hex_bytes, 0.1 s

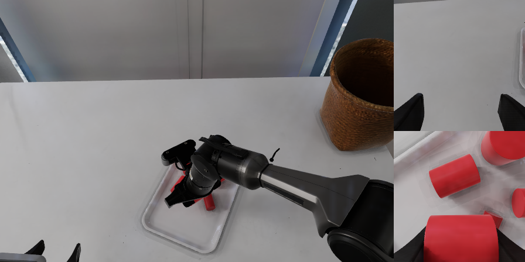R -5 655 327, -14 97 18, 82 2 57, 48. L -263 592 176, 3 42 91, 100 7 -7, 69. Camera 730, 0 79 62, 100 0 0

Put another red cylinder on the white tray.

7F972684A7E5823873EE08008008008008008004D6
